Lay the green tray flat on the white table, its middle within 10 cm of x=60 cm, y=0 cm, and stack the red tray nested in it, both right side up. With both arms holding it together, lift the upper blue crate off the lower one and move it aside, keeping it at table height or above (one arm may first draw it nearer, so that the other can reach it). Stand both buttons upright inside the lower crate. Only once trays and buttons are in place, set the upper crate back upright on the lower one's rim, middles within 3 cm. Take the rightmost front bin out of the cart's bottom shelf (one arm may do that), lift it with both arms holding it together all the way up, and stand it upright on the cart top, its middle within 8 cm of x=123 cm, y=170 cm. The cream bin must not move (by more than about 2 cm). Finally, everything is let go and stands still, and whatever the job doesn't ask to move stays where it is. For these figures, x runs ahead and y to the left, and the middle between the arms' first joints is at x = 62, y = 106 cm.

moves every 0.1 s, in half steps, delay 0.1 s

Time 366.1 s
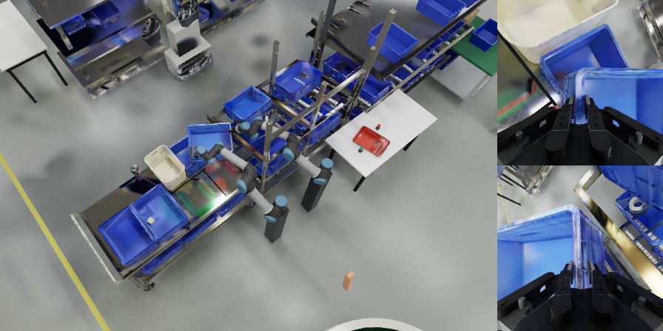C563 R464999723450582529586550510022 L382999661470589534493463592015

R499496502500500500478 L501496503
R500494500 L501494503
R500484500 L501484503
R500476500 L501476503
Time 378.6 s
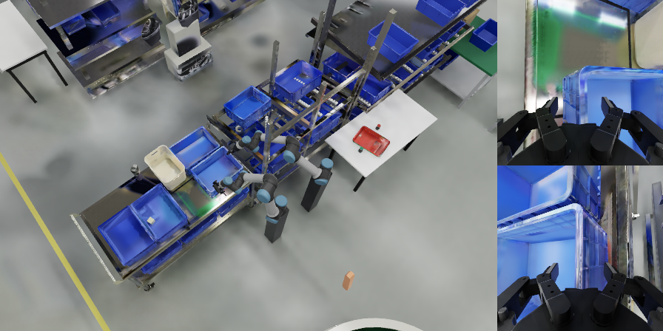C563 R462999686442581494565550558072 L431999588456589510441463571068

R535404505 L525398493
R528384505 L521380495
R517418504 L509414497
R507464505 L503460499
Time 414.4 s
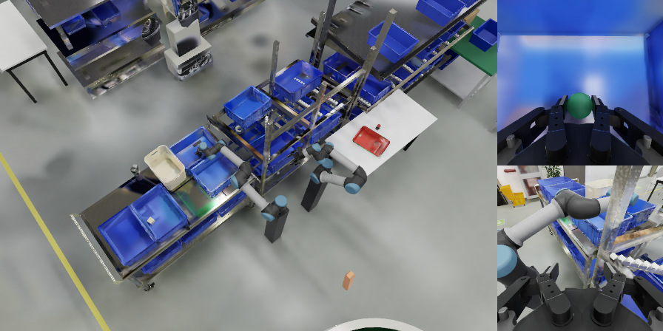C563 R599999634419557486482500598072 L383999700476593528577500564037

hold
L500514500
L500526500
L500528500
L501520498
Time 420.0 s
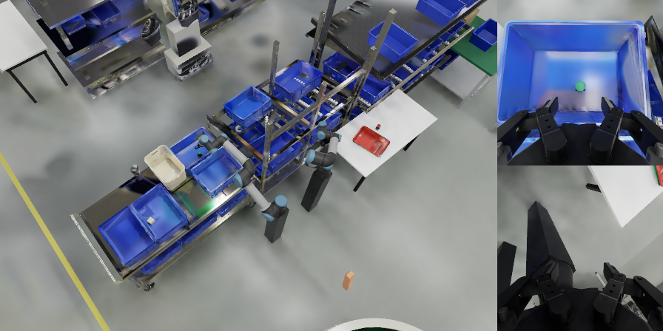C563 R711999697536583457592461500072 L391999691476593528577500564068

R521498561510508502500
R536498595519512504500
R553500627524516504500
R574504653528518505500
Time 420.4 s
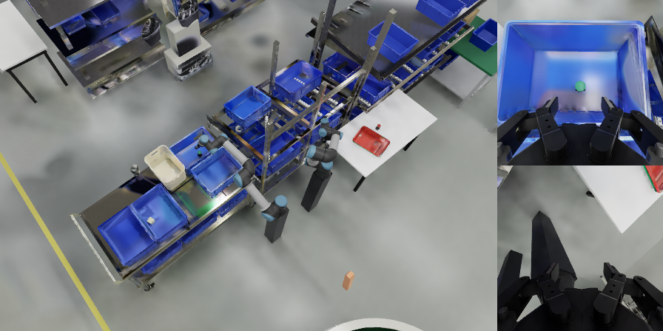C563 R717999712531588463592463490072 L391999691476593528577500564068

R597510676533520506500
R620520692537522506500
R645532705541524504500
R671544706542524502500
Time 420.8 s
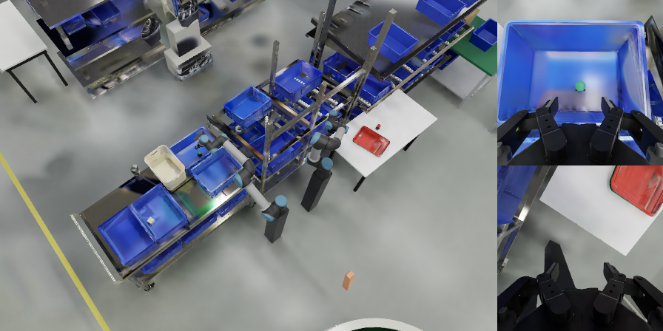C563 R737999747524595480591471469072 L391999691476593528577500564068

R697556704544522499500
R717568692546522497500
R734582674547520496500
R746594651548518494500
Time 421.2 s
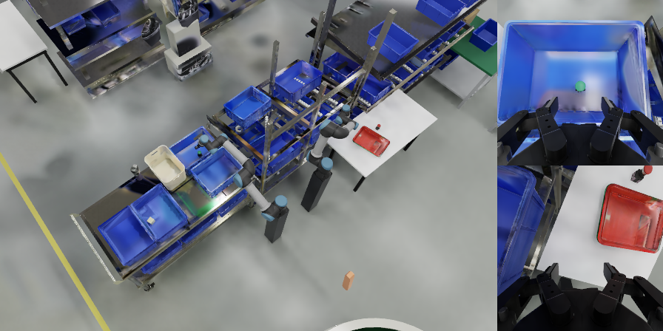C563 R776999783524597505584482449072 L391999691476593528577500564068

R749606621546516490500
R744612591544516489500
R734618562541514487500
R718618537539512486500
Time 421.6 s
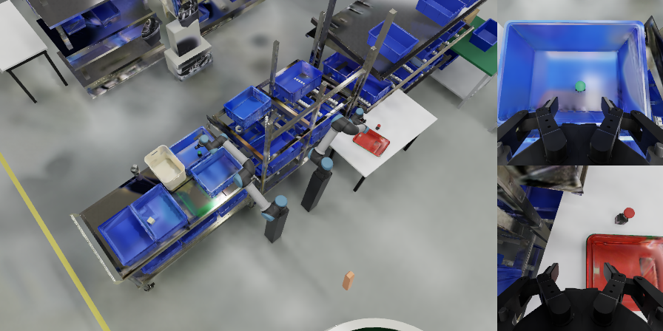C563 R821999802532590530578493437072 L391999691476593528577500564068

R695616513535508485500
R672610495530508484500
R643600483526506484500
R616588473522506486500
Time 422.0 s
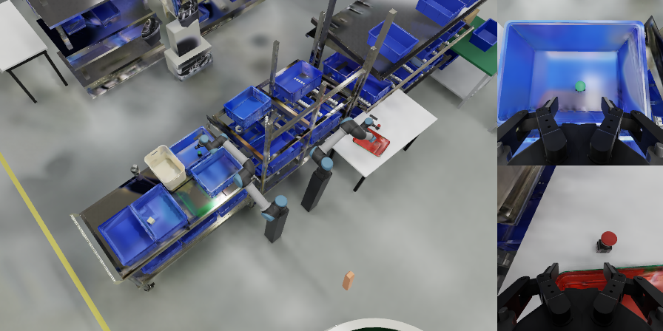C563 R854999802543578545573498432072 L391999691476593528577500564068

R587574473518504488500
R560556476513502492500
R535534485506500495500
R516516491
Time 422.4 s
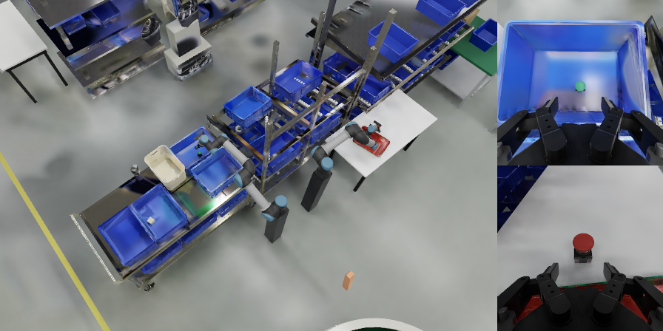C563 R867999798548571551572500431072 L391999691476593528577500564068

R504504498
hold
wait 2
R504510508
R510518514
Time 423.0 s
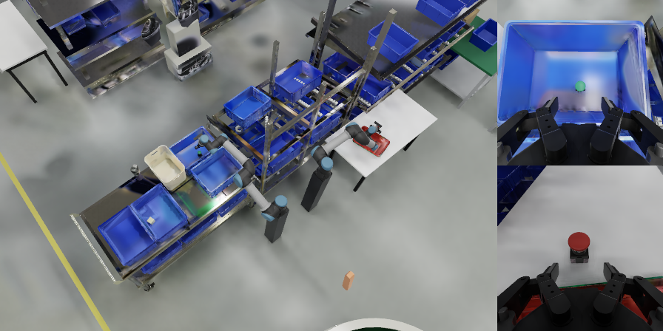C563 R868999798549571551572500431072 L391999691476593528577500564068

R508516513
R507518515500500500491
R507520517500500500491
R506520516500500500491
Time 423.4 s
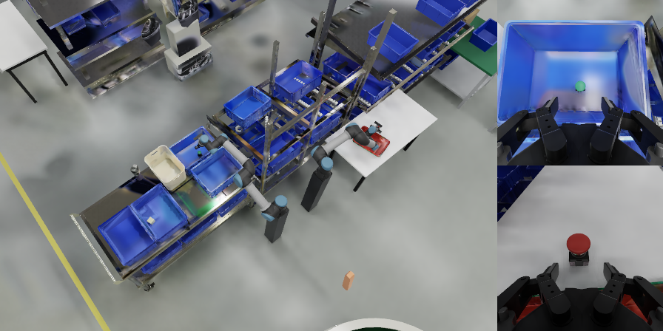C563 R870999801549571551572500431064 L391999691476593528577500564068

R506518516
R509522516
R512526521
R511528520
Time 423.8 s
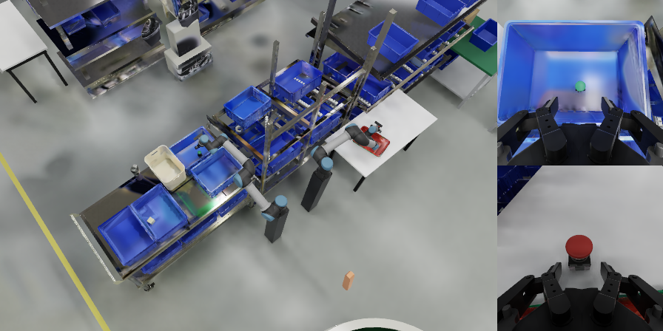C563 R872999803549571551572500431063 L391999691476593528577500564068

R511526520
R507522515
R503514509
R498508506
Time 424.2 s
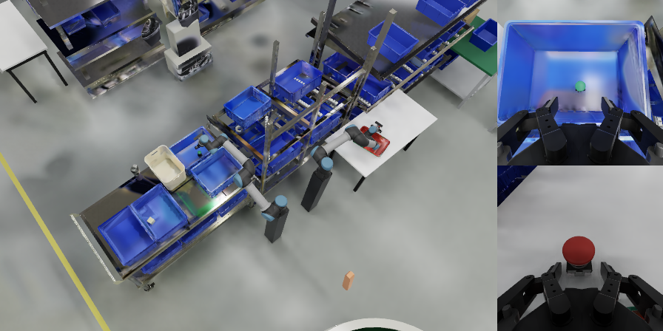C563 R874999805549571551572500431063 L391999691476593528577500564068

R497506505500500500486
R497504505500500500486
R497504505500500500460
R498504503500500500460
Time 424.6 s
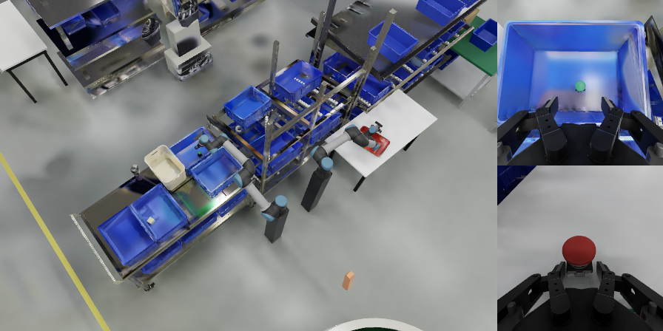C563 R875999806549571551572500431049 L391999691476593528577500564068

R498504503499500502460
R496504502499500502462
R497504501499500502462
R497504501500500500462
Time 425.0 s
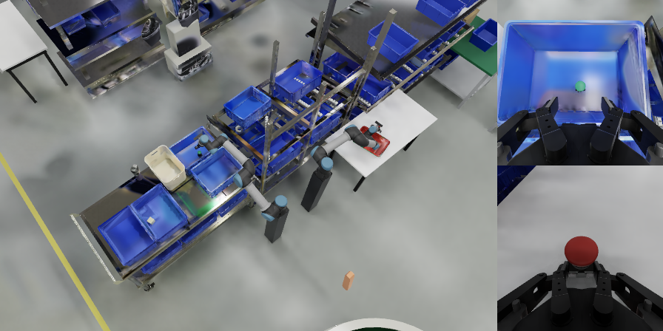C563 R875999806549571551572500431038 L391999691476593528577500564068

R497504501
R497504501
R497504501
R497504501
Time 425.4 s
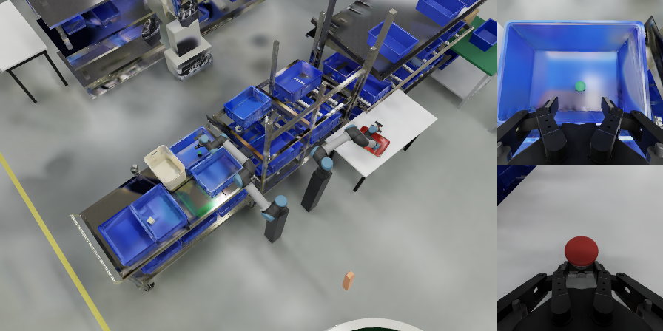C563 R875999806549571551572500431038 L391999691476593528577500564068

R497500501
R497496501
R497472501
R499448502
R499406502
R502380501
R502408501
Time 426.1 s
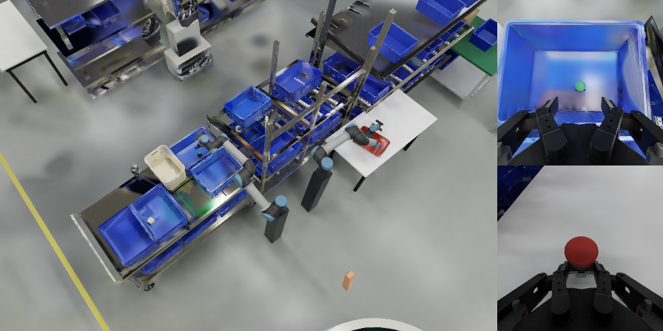C563 R874999806549571550572500431038 L391999691476593528577500564068

R503454502
R502492501
R502492501
R502492501
R502492501
R502494501
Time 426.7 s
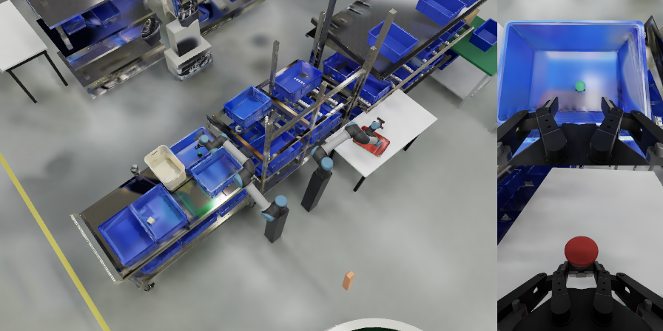C563 R874999806549571551572500431038 L391999691476593528577500564068

R502494501
R502496501
R502496501
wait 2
R496492502
R485478507497500501490
R466458513493498503490
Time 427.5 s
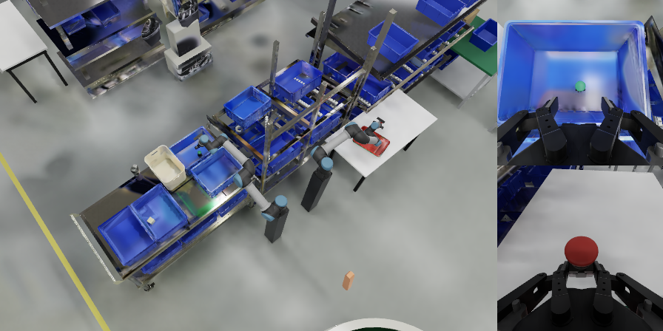C563 R873999806549571551572500431038 L391999691476593528577500564068

R444436517489498505490
R421416519485496507490
R399400515481496506490
R377386510475494507490
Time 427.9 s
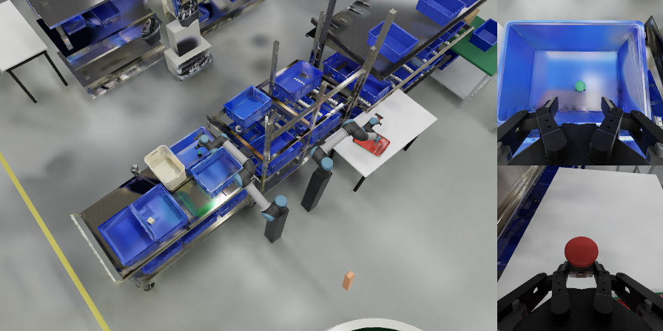C563 R861999810545577545573496432038 L391999691476593528577500564068

R355376499474494506490
R333370484471494507490
R314368463469492506490
R297370442468490504490
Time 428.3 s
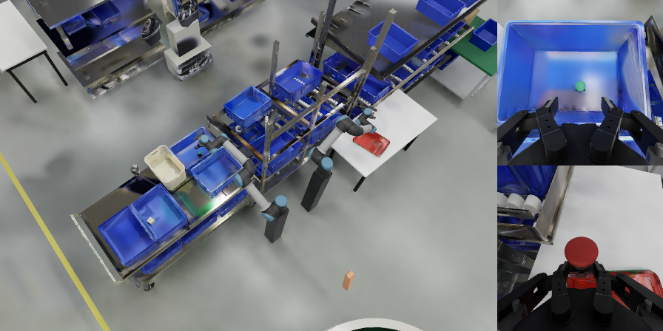C563 R831999808541585532576487437038 L391999691476593528577500564068

R286374420466488503490
R278384395463488501490
R277396372461486500490
R282410351462486498490
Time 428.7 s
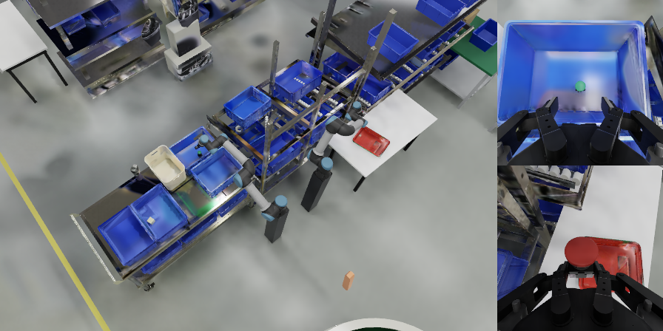C563 R796999793538591517580477445038 L391999691476593528577500564068

R292426334462484498490
R305442321462484495490
R322460314463482494490
R342476313464482492490
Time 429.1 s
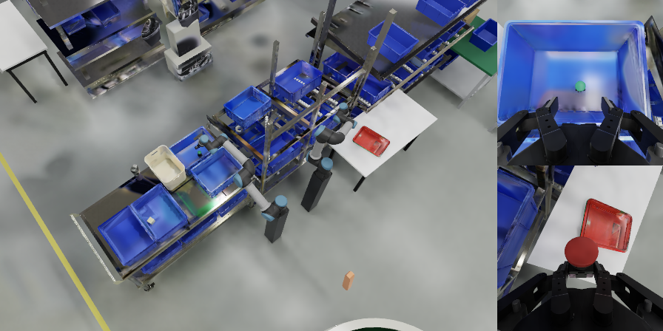C563 R755999758540592497585462463038 L391999691476593528577500564068

R363490318467482492490
R384500327469484493490
R405510342473484493490
R425516358476486493490
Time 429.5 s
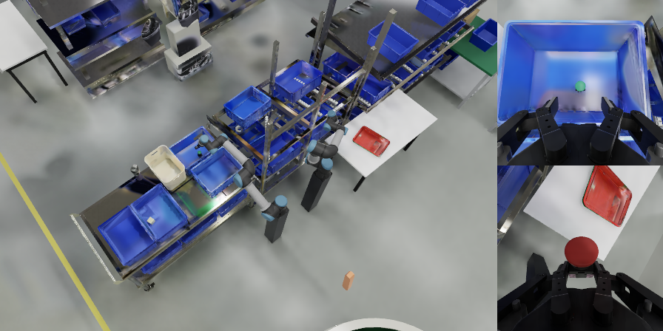C563 R732999726546588484586452481038 L391999691476593528577500564068

R442520380480486494490
R457518404483490493490
R470516431488492496490
R484512457492496497490
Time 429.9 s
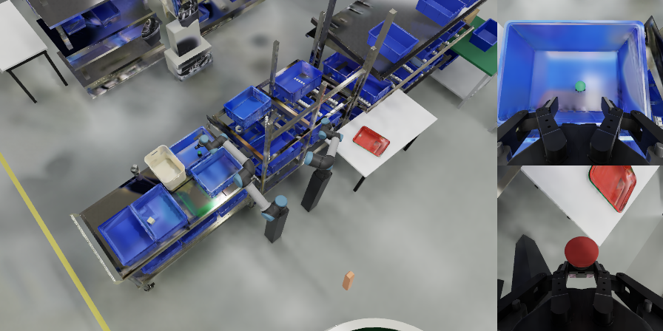C563 R723999708551583479584447492038 L391999691476593528577500564068

R492508480
R497504493
R499504497
hold
